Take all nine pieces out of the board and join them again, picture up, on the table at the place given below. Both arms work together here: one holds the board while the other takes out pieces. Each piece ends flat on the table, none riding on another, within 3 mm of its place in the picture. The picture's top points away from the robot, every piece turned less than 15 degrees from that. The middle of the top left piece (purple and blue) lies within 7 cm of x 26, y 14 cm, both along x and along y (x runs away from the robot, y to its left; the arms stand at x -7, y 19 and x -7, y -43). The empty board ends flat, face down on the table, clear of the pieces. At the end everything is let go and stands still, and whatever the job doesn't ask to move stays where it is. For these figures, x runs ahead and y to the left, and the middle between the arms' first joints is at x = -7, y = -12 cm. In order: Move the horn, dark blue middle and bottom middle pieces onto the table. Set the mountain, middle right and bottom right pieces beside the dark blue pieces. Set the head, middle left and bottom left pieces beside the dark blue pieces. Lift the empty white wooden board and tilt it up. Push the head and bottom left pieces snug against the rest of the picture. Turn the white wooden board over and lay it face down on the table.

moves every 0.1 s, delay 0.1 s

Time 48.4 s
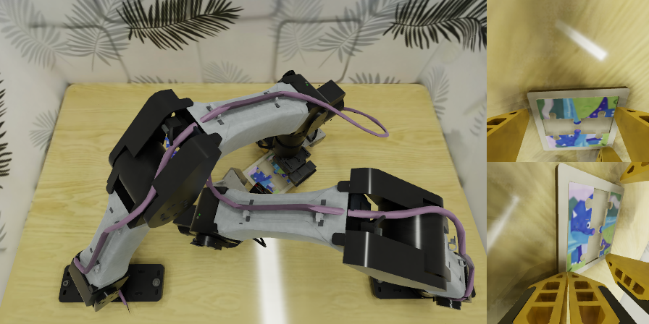C568 R517656290544577547556436553000 L523655311499600498564499423090

L502496500503498500500
L501496500
L501496500
L501496500
L500496501
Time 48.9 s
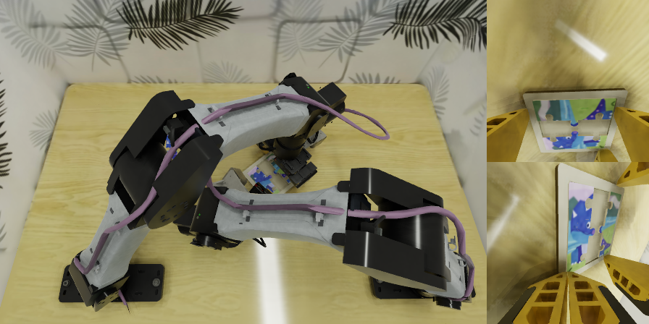C568 R517656290544577547556436553000 L524655310500600498565499424090

L500497501
L499498502
L498500502
hold
hold
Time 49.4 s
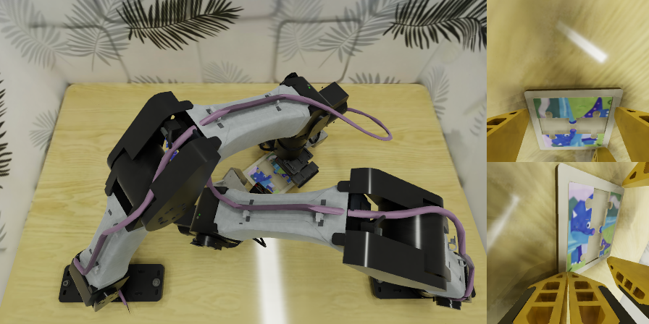C568 R517656290544577547556436553000 L524654310500600500565500424090

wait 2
L501501499500501500500
L502503497501502500500
L502506497
L502508498
L502506500
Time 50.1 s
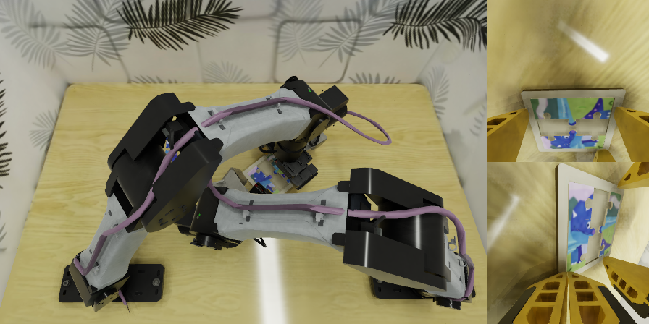C568 R517656290544577547556436553000 L524655310499600500564501424090

L502504502
L501504502
L501504501
L501504501
L501504501
L501503501
